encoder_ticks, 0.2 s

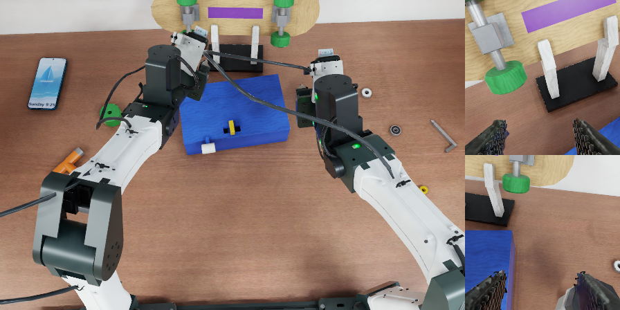R joints 18 84 57 -6 15 5, 432 -154 208, 85 0 -53, 5 -100 8, 48. L joints -16 110 73 7 1 12, 533 98 175, 84 -26 -48, -37 -91 -16, 48. Camera 23 20 891, 37 0 -93, -3 -100 -1
2253,3007,2702,1975,2217,2104,48,1871,3294,2883,2129,2063,2181,48

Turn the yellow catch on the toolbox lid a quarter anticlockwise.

2225,2945,2692,1849,2150,2096,48,1870,3262,2924,2041,2119,2257,48
